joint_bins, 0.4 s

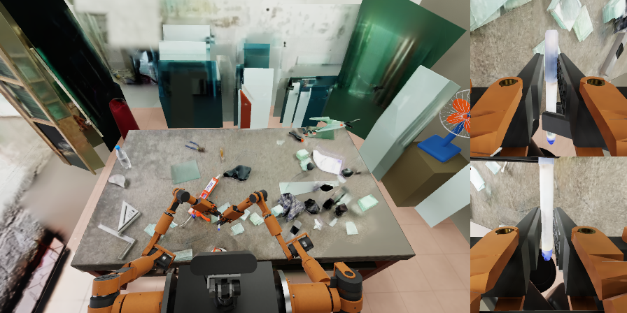R joints 142 -95 -115 -62 48 94 33, 466 46 171, 0 57 -82, 0 -82 -57, 10. L joints -118 -96 118 -85 -40 91 -38, 524 58 170, 0 -61 -79, 0 -79 61, 12. Camera -116 -14 1408, 67 -3 -74, -5 -100 0

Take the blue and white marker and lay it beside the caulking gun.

128 128 128 128 128 128 128 93 128 128 128 128 128 128 127 29
